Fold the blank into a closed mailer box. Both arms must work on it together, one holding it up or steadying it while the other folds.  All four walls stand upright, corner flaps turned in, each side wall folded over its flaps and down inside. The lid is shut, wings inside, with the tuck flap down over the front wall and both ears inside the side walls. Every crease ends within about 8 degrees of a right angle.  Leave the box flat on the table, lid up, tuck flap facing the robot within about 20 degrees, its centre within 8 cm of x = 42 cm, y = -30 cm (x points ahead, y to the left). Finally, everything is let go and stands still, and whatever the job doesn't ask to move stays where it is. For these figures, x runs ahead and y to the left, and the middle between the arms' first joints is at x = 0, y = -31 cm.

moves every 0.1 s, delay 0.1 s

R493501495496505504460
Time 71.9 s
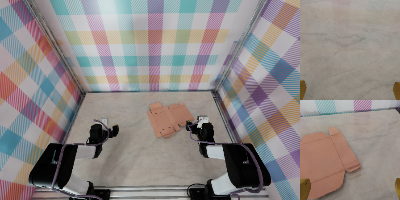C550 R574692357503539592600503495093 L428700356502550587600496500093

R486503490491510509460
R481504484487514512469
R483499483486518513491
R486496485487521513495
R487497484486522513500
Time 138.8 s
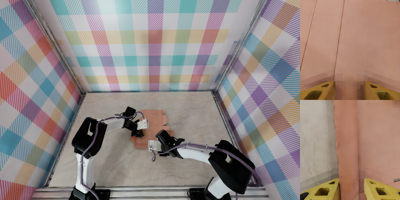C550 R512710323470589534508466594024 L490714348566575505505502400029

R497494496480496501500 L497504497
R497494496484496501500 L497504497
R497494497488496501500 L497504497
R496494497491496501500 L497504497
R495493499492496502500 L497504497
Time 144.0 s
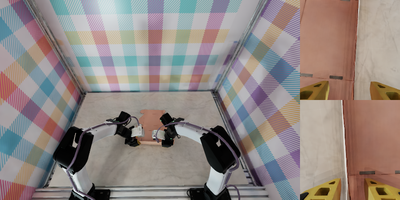C550 R519709329474597500508502600024 L482705331564577499503496400043

R506513496500499497500 L514481498506505490500
R506510496500499497500 L514477501506504491500
R506507496 L514481503506504492500
R506507496 L514486503506504492500
R506507496 L514488502506504492500
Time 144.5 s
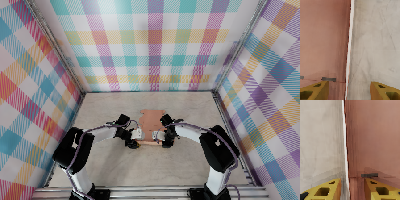C550 R519711328475597499507503600024 L483708329567575500502498400043

R506507496 L513491500504504493500
R506507496 L512493499503504493500
R506507496 L512494498502504494500
R505505497 L511494496501503494500
R503503498 L511494496501503494500
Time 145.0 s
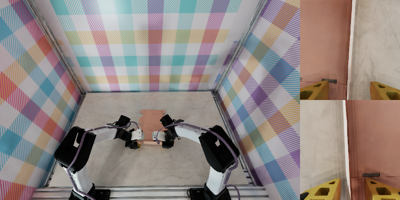C550 R520712328476597500507502600024 L483710329567574501501499400043

R502502499 L511491497501503494500
R502502499 L512489498501503494500
R502502499 L512486499501503494500
R502502499 L512485499502503494500
R502502498 L512485499502503494500
R502502498 L512485499502503494500
R502502499 L512485499501503494500
R502502498 L512486499501503494500
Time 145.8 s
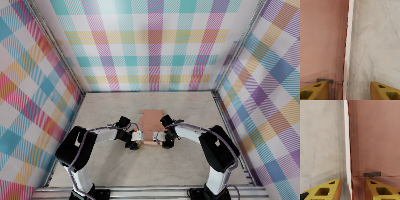C550 R520712328476597500507502600024 L483712328567574500501499400043

R502502499 L510486500502503494500
R502502499 L509487501502502495500
R502502498 L508487501502502495500
R502502499 L508487501502502495500
R502502499 L508488501502502495500
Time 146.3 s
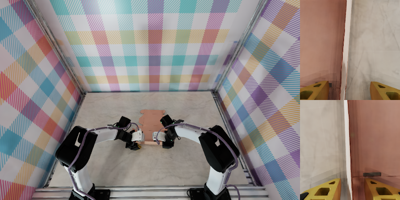C550 R520712328476597500507502600024 L484711328568573499500499400043

R502502498 L508488501502502496500
R502502499 L508488501501502496500
R502502499 L508488501501502496500
R502502499 L507488501501502496500
R502502498 L507488501501502496500
R502502498 L508488501501502496500
R502502499 L508488501501502496500
R502502499 L508488501501502496500
R502502498 L507488501501502496500
R502502499 L507488501501502496500
R502502498 L507488501501502496500
R502502499 L506489501502501497500
R502502499 L506489502502501497500
R502502499 L508486502501501497500
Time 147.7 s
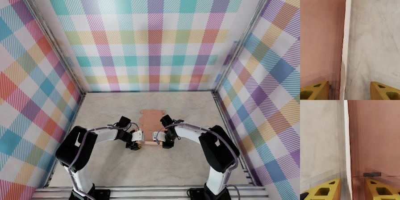C550 R520712328476597500507502600024 L484711327569572499500499400043

R502502498 L509482502501501497500
R502502499 L509482504502501497500
R502502498 L509481505502501497500
R502502498 L506484505502500497500
R502502498 L504488504502500497500
R502502498 L502491502501500497500
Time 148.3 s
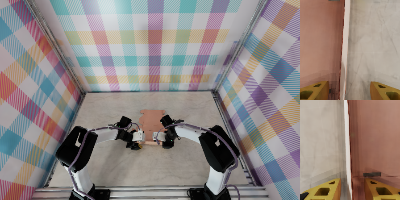C550 R520712328476597500507502600024 L485710327569572499499499400043

R502501499 L502491502
L502491502
L502491502
L502491502
L502492502
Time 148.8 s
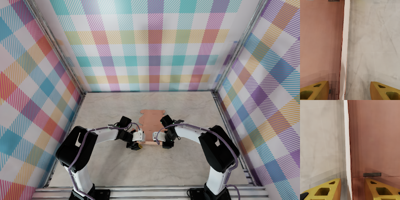C550 R520713328476597500507502600024 L485710327569572498498499400043

L502492501
L502492501
L502492502
L502492502
L502492502
L502492502
L502492502
L502493502
L502493502
L501494502
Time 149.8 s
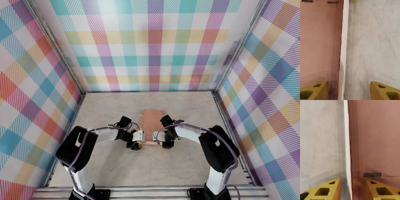C550 R520713328476597500507502600024 L486710327570571498498499400043

L501494502
L501494502
L501494502
L501494502
L501494502
L501494502
L501495502
L501497502
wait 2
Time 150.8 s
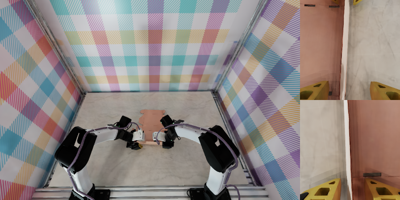C550 R520713328476597500507502600024 L486709327571571498498500400043

hold
R500500498 L501499503504501500470
R500500497498500500500 L501499506507502500470
R501494497498500501512 L501499505506502500484
R503488497498500503512 L500500503505502500500
R505485500499500504508 L499501501503501501486
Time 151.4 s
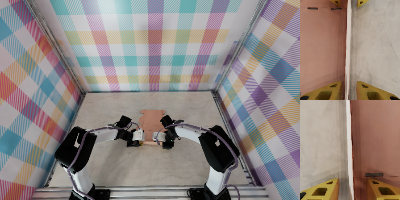C550 R520713327476597499507503600028 L486708328572570500497502400014

R509482504501500506500 L498501501503501501486
R513483505502500507500 L498502501
R512483505504499508500 L498502501
R503483503504498509500 L498502500
R495484503504498509500 L498502500
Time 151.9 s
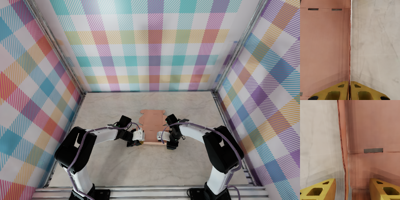C550 R527712327476597497509505600036 L487708328572570500497503400001

R489485511504497511500 L498502500
R488487518504498513500 L498502500
R487487525504498514500 L498502500
R485488530504499514500 L498502500
R479487532505498514500 L498502501
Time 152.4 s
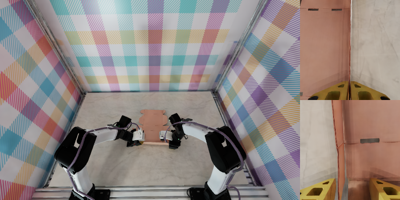C550 R529712329472596497508506599036 L486708328572570500496504400001

R477487529505498513500 L498502501
R477486527505498513500 L499502501
R479486523505498511500 L499502501
R480486520505499511500 L499502501
R479486517505499511500 L498502501
